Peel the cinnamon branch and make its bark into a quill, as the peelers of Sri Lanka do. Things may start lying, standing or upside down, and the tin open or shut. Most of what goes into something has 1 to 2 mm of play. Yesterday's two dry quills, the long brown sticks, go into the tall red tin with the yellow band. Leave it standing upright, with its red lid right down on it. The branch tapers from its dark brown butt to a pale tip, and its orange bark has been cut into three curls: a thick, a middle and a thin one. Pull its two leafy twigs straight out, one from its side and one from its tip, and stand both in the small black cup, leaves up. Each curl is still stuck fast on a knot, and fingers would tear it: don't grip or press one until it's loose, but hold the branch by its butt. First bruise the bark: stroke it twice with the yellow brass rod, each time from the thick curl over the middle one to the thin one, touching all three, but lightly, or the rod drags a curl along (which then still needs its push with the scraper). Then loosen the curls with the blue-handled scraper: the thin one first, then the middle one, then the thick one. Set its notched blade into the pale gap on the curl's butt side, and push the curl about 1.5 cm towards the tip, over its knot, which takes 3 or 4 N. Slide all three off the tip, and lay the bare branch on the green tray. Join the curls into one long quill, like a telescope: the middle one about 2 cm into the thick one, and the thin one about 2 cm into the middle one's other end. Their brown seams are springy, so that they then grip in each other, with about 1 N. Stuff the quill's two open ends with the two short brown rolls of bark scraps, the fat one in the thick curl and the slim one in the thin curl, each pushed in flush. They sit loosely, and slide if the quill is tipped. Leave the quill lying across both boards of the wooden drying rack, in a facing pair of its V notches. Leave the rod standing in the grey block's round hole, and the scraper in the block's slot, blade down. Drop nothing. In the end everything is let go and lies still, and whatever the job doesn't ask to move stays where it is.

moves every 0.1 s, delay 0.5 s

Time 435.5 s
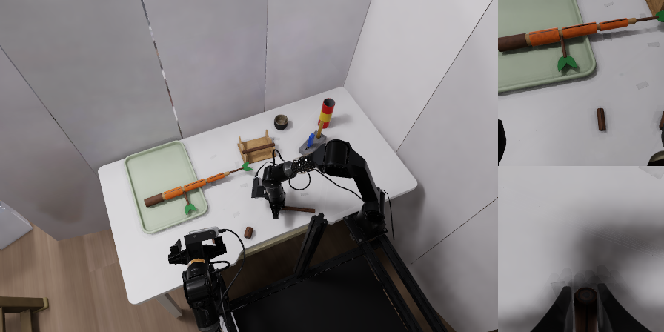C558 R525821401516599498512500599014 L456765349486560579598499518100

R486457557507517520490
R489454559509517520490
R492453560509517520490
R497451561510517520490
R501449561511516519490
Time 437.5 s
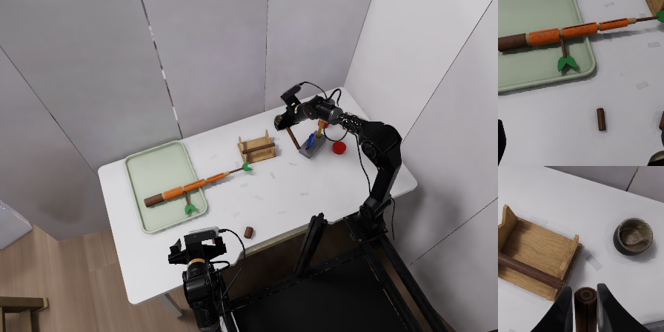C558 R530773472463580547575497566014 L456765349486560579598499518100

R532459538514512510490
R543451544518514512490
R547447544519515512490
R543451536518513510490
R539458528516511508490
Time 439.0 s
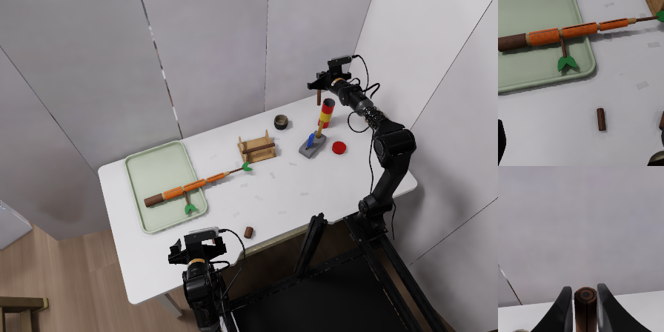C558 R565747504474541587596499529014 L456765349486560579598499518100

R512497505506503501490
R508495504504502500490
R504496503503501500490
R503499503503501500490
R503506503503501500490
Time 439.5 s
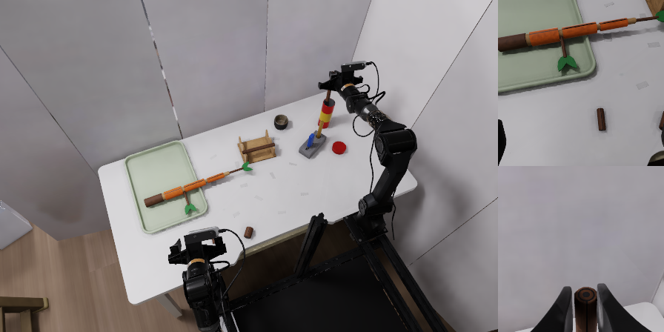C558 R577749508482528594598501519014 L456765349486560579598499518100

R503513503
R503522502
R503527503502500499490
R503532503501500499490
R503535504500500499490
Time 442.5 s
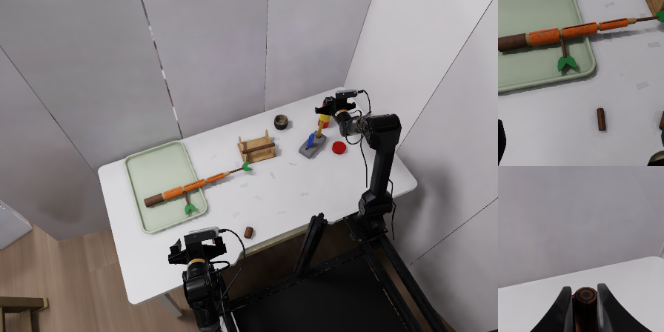C558 R580785508483532593598501517014 L456765349486560579598499518100

R501496502
R501497502
R500497502
R500498501
R500498501
R500498501
hold
R500498501
hold
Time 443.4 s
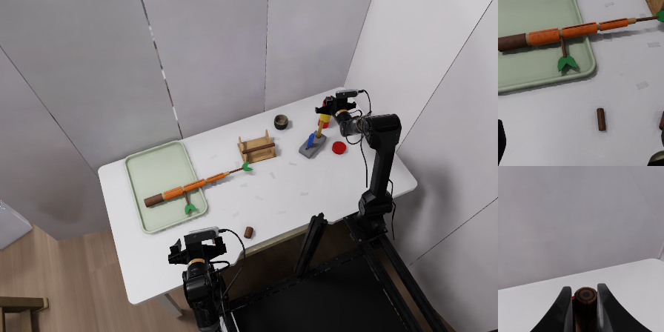C558 R580785509483531594598501517014 L456765349486560579598499518100

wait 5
R500499501500500500514
R500499501500500500509
R500500500500500500506
hold
hold
hold
R500497496
R501493494
R500485490498501502500
R499481487495501503500
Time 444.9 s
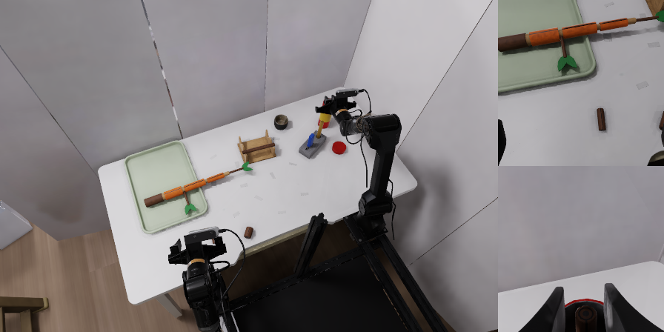C558 R580784509483530594598501517023 L456765349486560579598499518100

R494479488490502507505
R490479491486503511505
R484486495483504515505
R480491498482505517500
R477503498481505518500
R476512497480506518500
R476517496480506518500
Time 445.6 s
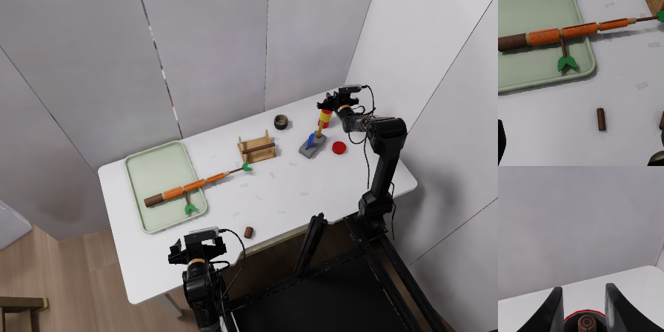C558 R580776507483533593599505516026 L456765349486560579598499518100

R475522495479506517500
R475524494479507516500
R474524492479507516500
R473522490478508515500
R473522489478508514500
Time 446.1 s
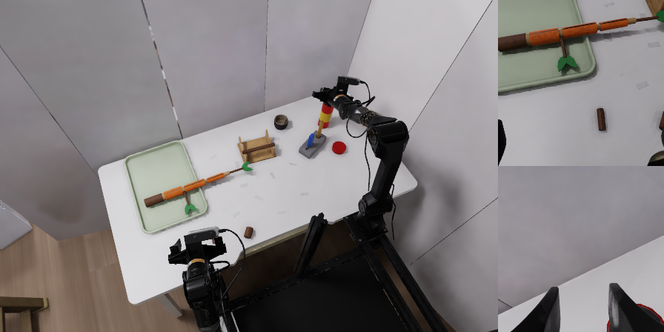C558 R574772507481546587596526507029 L456765349486560579598499518100

R474521487478509512500
R475521485479509511500
R475520483478510511500
R475519482478509510500
R475519480477510509500
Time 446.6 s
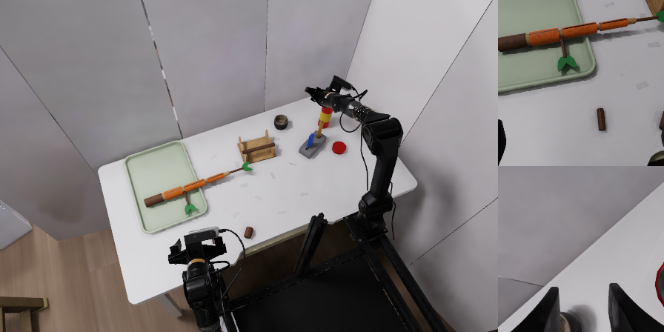C558 R564779506477563574586549485029 L456765349486560579598499518100

R475518478477511509500
R475519475477512509500
R474520474476512509500
R474522472476511508500
R474523470476511507500
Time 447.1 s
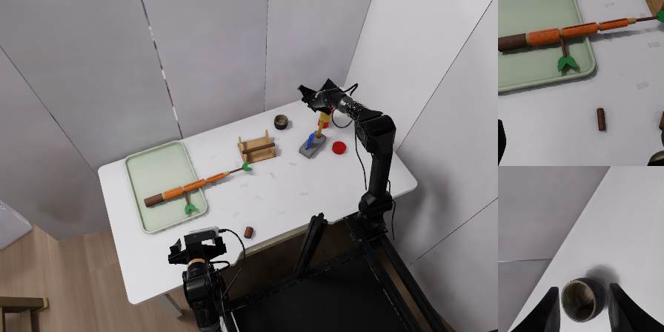C558 R555785502475577559574554460029 L456765349486560579598499518100

R474522467476512505500
R474521466475512504500
R474520465475512503500
R475519463475512503500
R478517463476511502500
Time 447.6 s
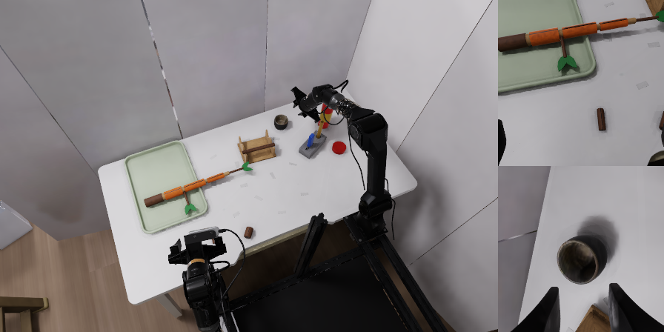C558 R546791495474588540559548435029 L456765349486560579598499518100

R480514466478510501500
R483511470481508500500
R489508477487505500500
R491507479489504499500
R491506480489503499500
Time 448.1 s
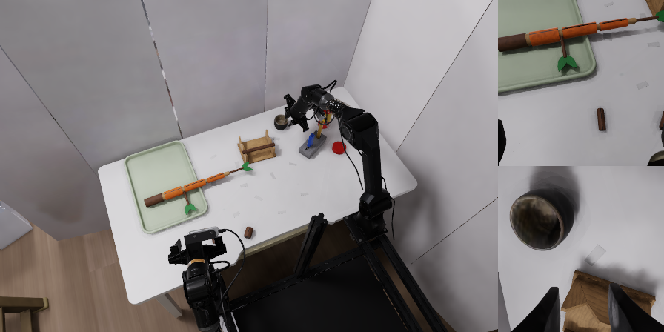C558 R537798485474595519543529415029 L456765349486560579598499518100

R491506480489503499500
R491506480490503499500
R492505481490503500500
R493504484492502500500
R494504484492501500500
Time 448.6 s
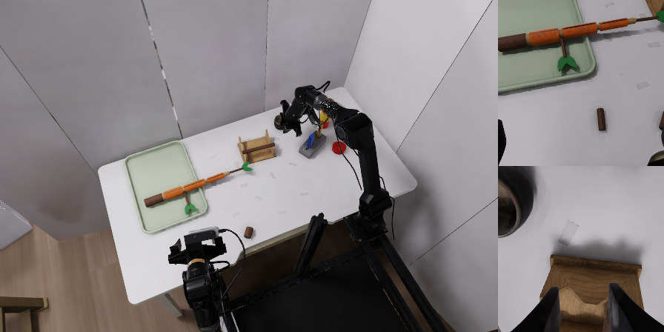C558 R533800479474596507534515407029 L456765349486560579598499518100

R493505483491502499500
R494505484492501499500
R495504485493500499500
R496503487495500500500
R496502489495500500500
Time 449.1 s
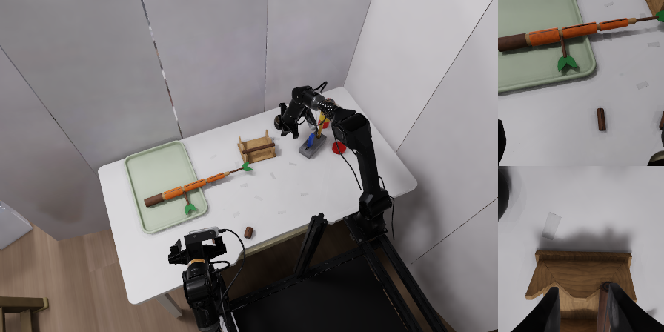C558 R531801476475597501529508405029 L456765349486560579598499518100

R496502489496499500500
R497502489496499500500
R497502489496499500500
R497502489496499499500
R497502489496499499500
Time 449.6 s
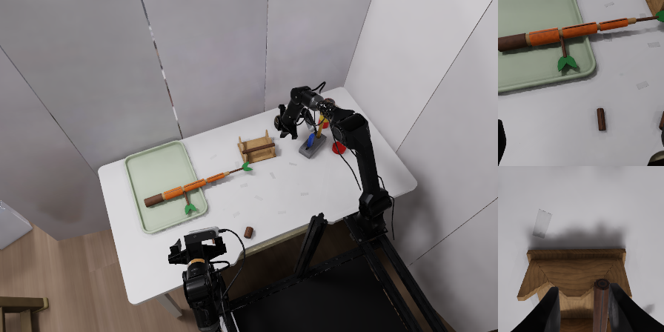C558 R530802474475597498527505404029 L456765349486560579598499518100

R497502489496499500500
R498502489496499500500
R498502490496499500500
R498502490496499499500
R498502490496499499500
R498502490496499500500
R498502489496499500500
R498503489496499499500
R498503490496499499500
R498502490496499500500
R498502490496499500500
R498503489496499499500
R498503489496499499500
R498502490496499500500
R498502490496499500500
R498503489496499499500
R498502489496499499500
R498502490496499500500
R498502490496499500500
R498502490496499500500
R498502490496499499500
R498503489496499499500
R498503490496499499500
R498502492497499500500
R498502492497499500500
R498502492497499500500
R499502492497499499500
R499503492497499499500
R499502493
R499502494
R499502494
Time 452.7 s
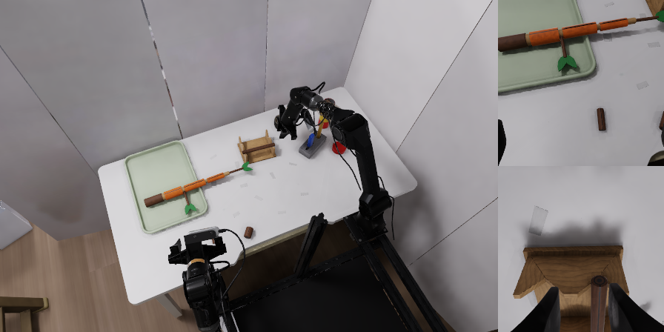C558 R529802474475597497527504404029 L456765349486560579598499518100

R499502495
R499502495
R499502496
R499501497
R499501497
R499501498
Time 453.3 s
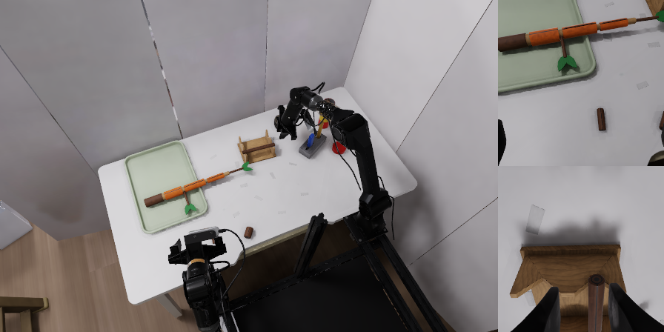C558 R529802473475597496528503404029 L456765349486560579598499518100

hold
hold
hold
hold
R499504497
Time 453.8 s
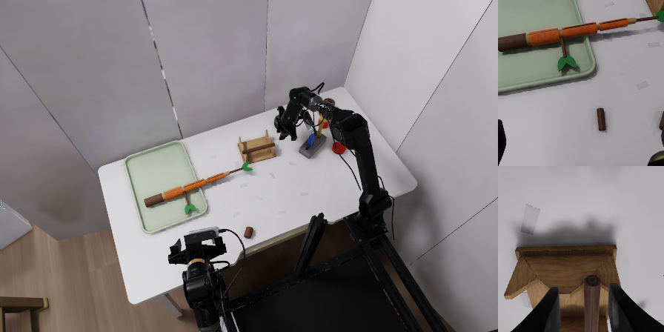C558 R529802472476597494528502404029 L456765349486560579598499518100

R498507496
R495514494
R494518494
R493518496
R494516497
R495513498
R496511499
R496511499
R496510499
R497509499
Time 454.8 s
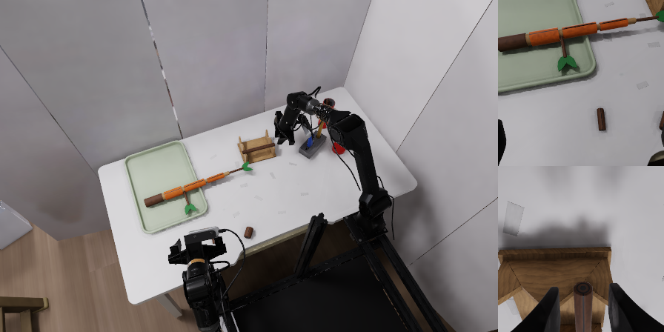C558 R527807469476597493529500404029 L456765349486560579598499518100

R497509499
R498507499
R499505500
R500504500
R500503500
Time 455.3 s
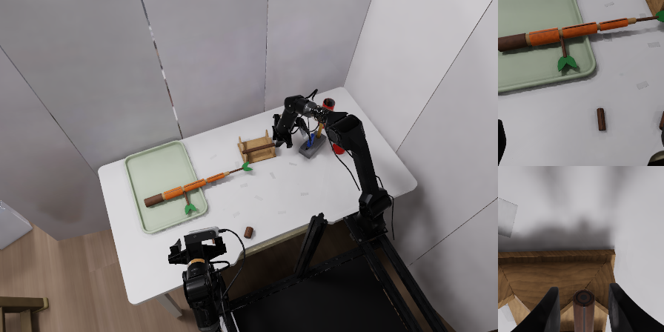C558 R525811469476597493529501404029 L456765349486560579598499518100

R500503500
R501503500
R501503500
R501503500
R501502500
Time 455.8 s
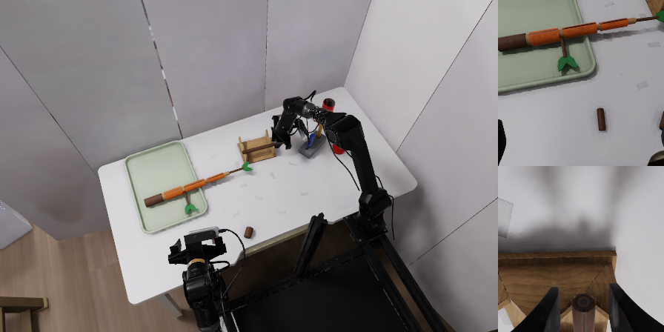C558 R524812469476597493529500404029 L456765349486560579598499518100

R501502500
hold
hold
hold
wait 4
R500499501500500501478
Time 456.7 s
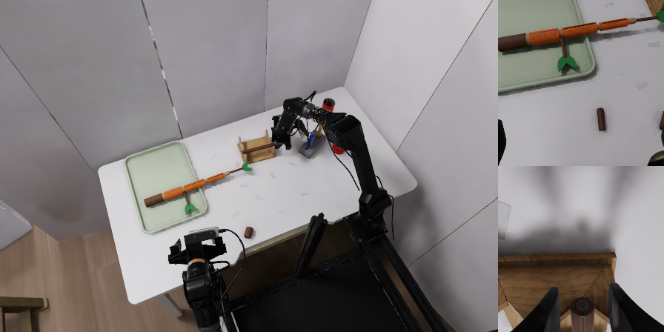C558 R525813468476597493529500404029 L456765349486560579598499518100

R500499501500500501478
R500499501500500500489
hold
hold
hold
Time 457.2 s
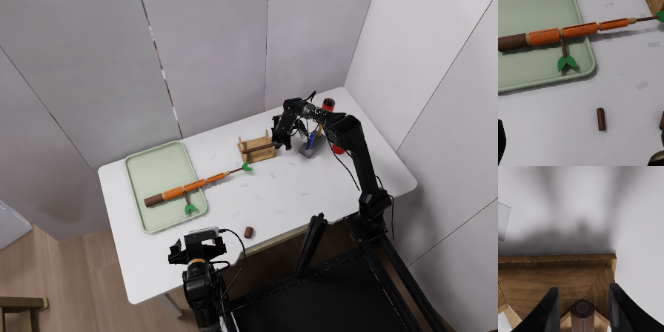C558 R525813468476597493529501404024 L456765349486560579598499518100

hold
R501496499
R501491500
R500480503502498501500
R500470507504497502500
R501458513509493504500
R502452518512490506500
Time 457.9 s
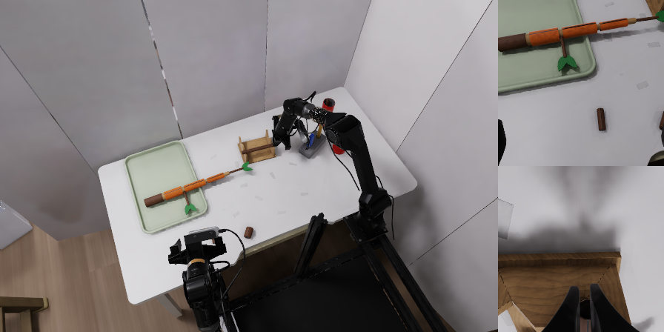C558 R524813469475597494528501404006 L456765349486560579598499518100

R505449524516487507500
R507448527519485507500
R509447527521485506500
R509446526522484506500
R511448526523485505500
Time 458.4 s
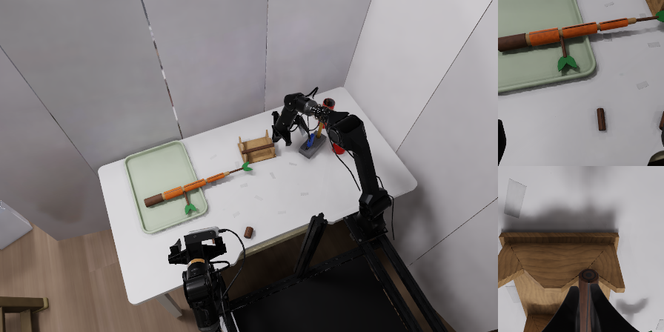C558 R523804470473596496531505405006 L456765349486560579598499518100

R512451528524486504500
R514457529525487502500
R516463530525488500500
R519468530526489498500
R522473529526489496500
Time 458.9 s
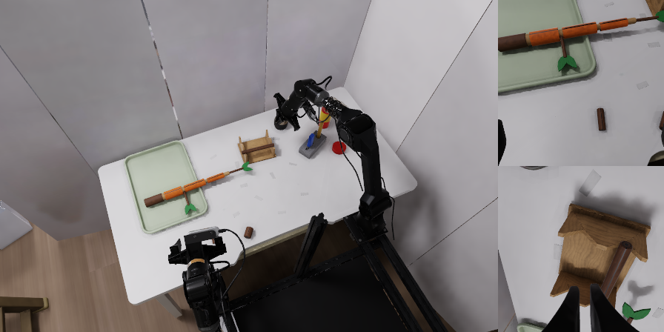C558 R526785478464593511547529417006 L456765349486560579598499518100

R525474528526490494500
R526474527527490493500
R527472526527491492500
R527471525527491491500
R527470524526492490500
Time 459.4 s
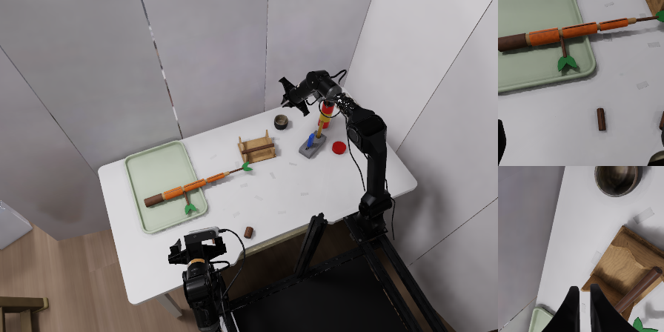C558 R531771487458586530558550436006 L456765349486560579598499518100

R527469522526492489500
R528469520526493488500
R528468519526493487500
R528468517526493486500
R528467516526494486500
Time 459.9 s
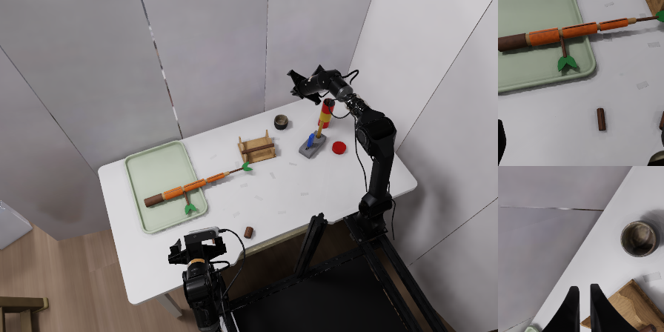C558 R540762496459576550569562462006 L456765349486560579598499518100

R527471514525494485500
R526475513525494485500
R526482511525495484500
R526487510524496484500
R529492509523498484500
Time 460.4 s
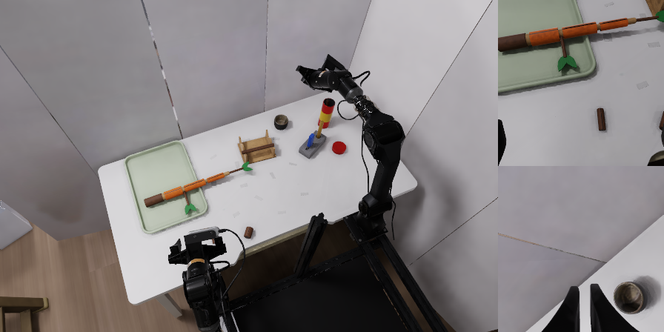C558 R551751503464563569581557491006 L456765349486560579598499518100

R532493508522500483500
R538495506521504481500
R542496504520506480500
R541496502517508481500
R539496501514509482500
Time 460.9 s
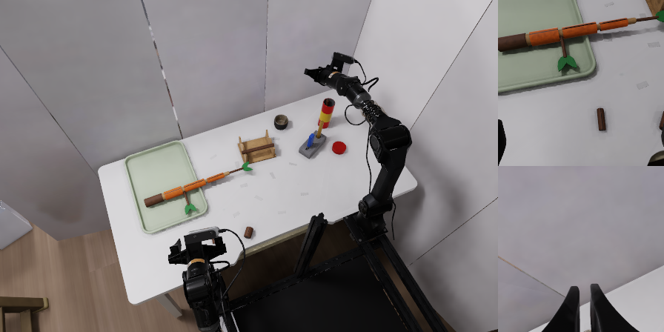C558 R559746506468549581591541511006 L456765349486560579598499518100

R532495500510508486500
R526494500507507489500
R517493500505505493500
R511493501504503496500
R508496501503502498500
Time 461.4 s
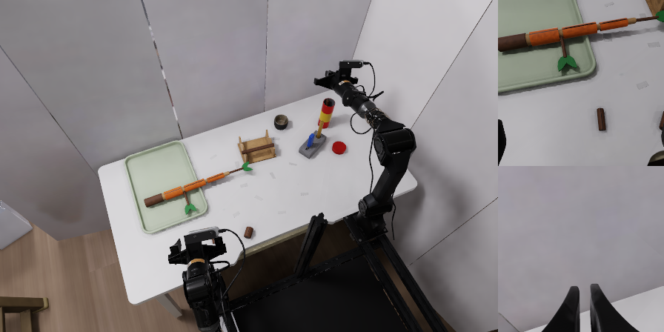C558 R573748507481535592598512516006 L456765349486560579598499518100

R506498501503502498500
R506505501503502499500
R506511501503502499500
R505519502503501499500
R504525502
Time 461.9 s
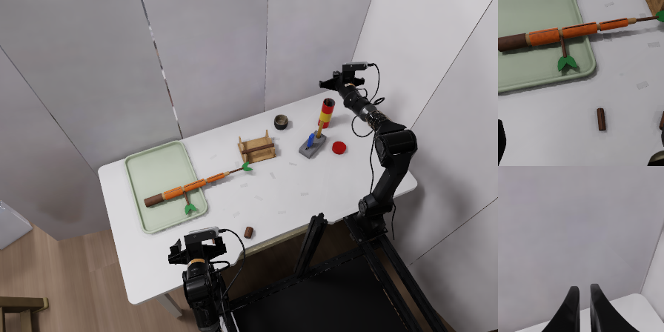C558 R580749507489531594599502511006 L456765349486560579598499518100

R504530503
R504533503503500499500
R505536504503500499500
R505537504503500499500
R504523503503500499500
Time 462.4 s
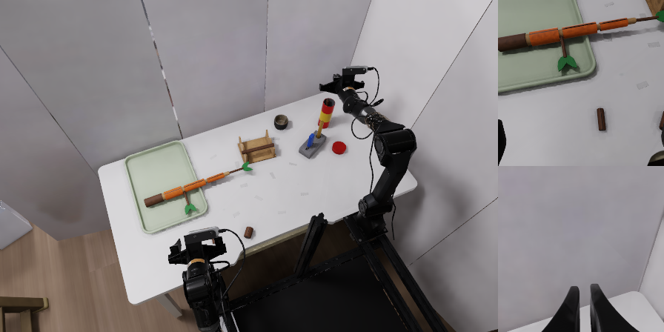C558 R580752507490530595600502510006 L456765349486560579598499518100

R504520503504500499500
R504518503504500499500
R504521503504500499500
R503514502503500499500
R503511501503500499500
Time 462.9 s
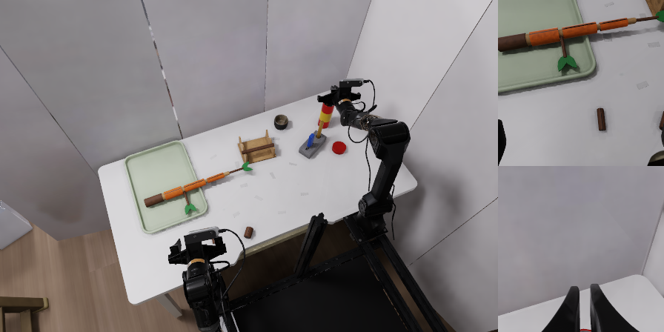C558 R581769507490531595600502510006 L456765349486560579598499518100

R503508501503500499500
R502509502503500499500
R502509501
R502508501
R502505501
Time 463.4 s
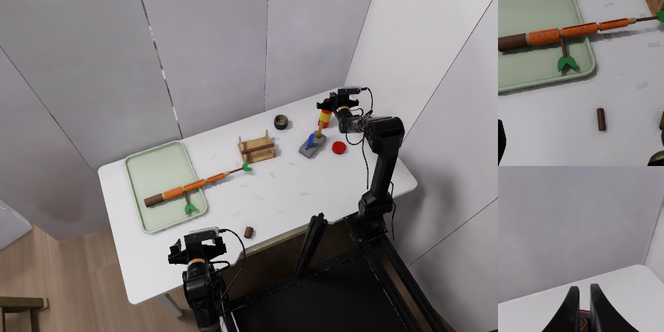C558 R582778507491530595600501509006 L456765349486560579598499518100

R502504501
R502505501
R502505501
R502503501
R502500501
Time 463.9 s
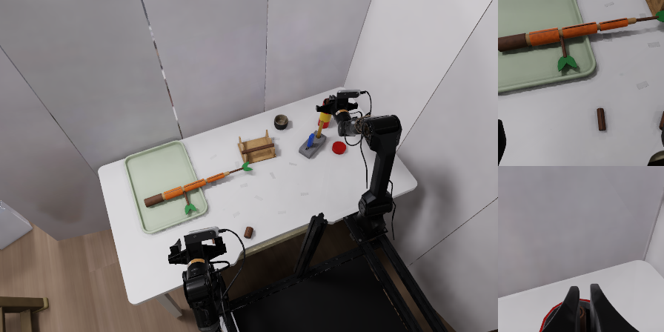C558 R582782507491529595600501509006 L456765349486560579598499518100

R502498501
R502498500
R502498500
R502498500
R502497501
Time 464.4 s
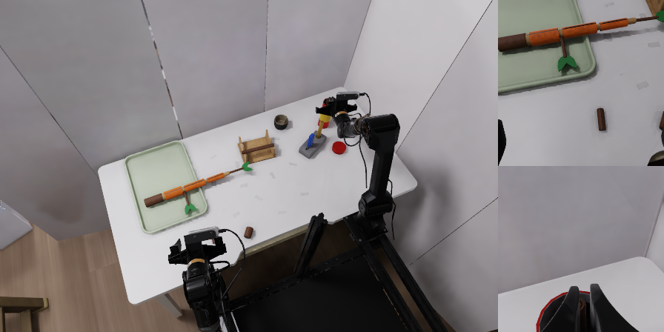C558 R582785508491529595600501509006 L456765349486560579598499518100

R502497501
R502498501
R502498501
R502499500
R501499500
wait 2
R501495497
R501492494
R498484492499500503508
R494475491498500505508
R486472494493500510517
R480473497490500514513
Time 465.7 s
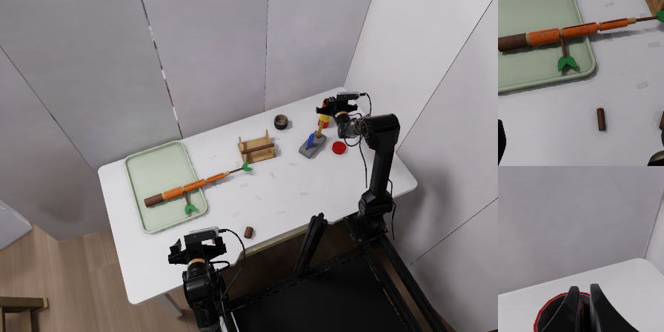C558 R583785507491528596600500509006 L456765349486560579598499518100

R472480501487500518511
R468484503486500520505
R465495502484500520500
R464502501483501520500
R463508499483501519500
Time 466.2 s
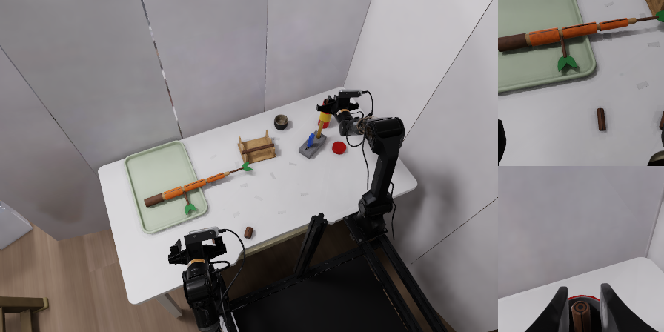C558 R581779505489532594599506509021 L456765349486560579598499518100

R463513499482502519500
R463515497481503518500
R463515495480503517500
R464513493480504516500
R464513491480505515500
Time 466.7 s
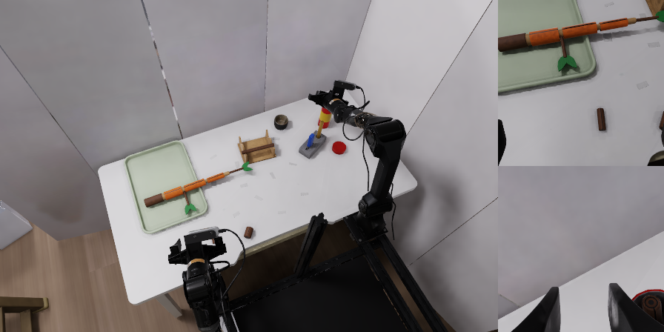C558 R569775506480546586594533504029 L456765349486560579598499518100

R465512489479507514500
R467512488479507512500
R469512486479507510500
R470512485479508509500
R470512482479509508500
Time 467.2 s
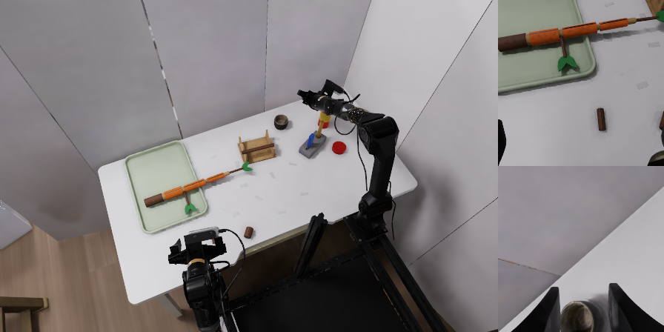C558 R556781505472560575584553490029 L456765349486560579598499518100

R472511481479509507500
R473512479478510506500
R474513477478510506500
R473514474478511505500
R473515472477511504500
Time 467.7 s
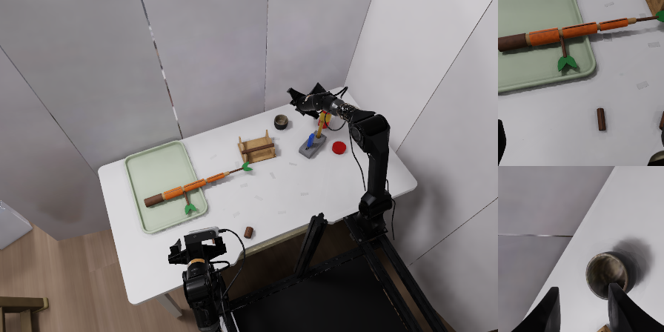C558 R542787500467575557570560461029 L456765349486560579598499518100

R473515469477512503500
R474515467477512502500
R475514466477512501500
R476513465477513500500
R483508474484509500500
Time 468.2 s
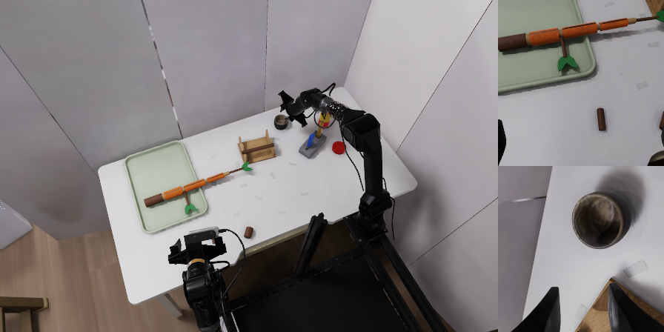C558 R532793492468587539557550435029 L456765349486560579598499518100

R486506475486508499500
R487505476487507498500
R487505476486508498500
R490503481489505499500
R491502483491504499500
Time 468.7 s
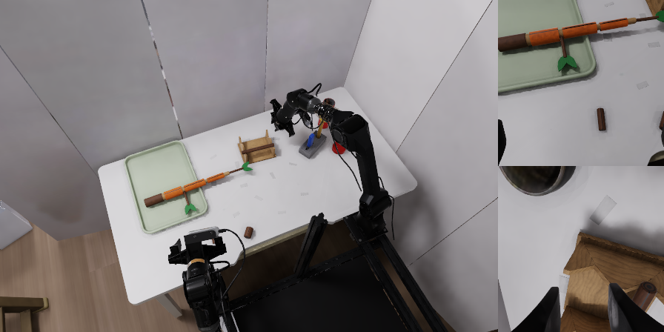C558 R523799480472594517543528414029 L456765349486560579598499518100

R492501485492504499500
R492501484492504498500
R492501484493503498500
R493501485493502499500
R494500489495502499500
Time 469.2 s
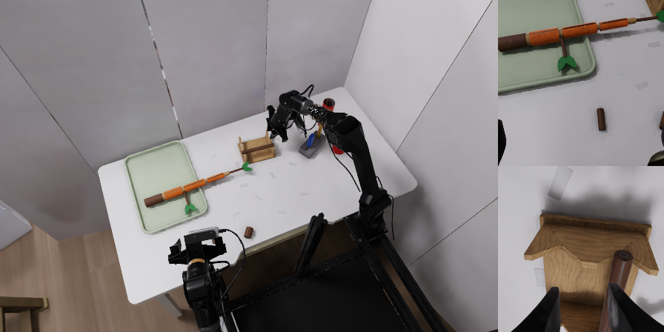C558 R519802474475597506534514407029 L456765349486560579598499518100

R495500489495502499500
R494500488494502499500
R495500489495501499500
R496499491496501500500
R496498493
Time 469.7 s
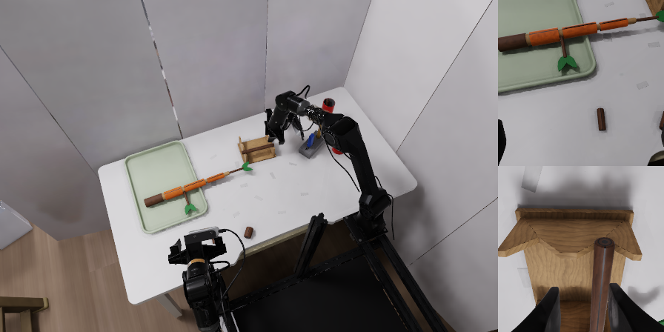C558 R517803470477597500530507405029 L456765349486560579598499518100

R497498494
R497498494
R497498494
R497498494
R497498494
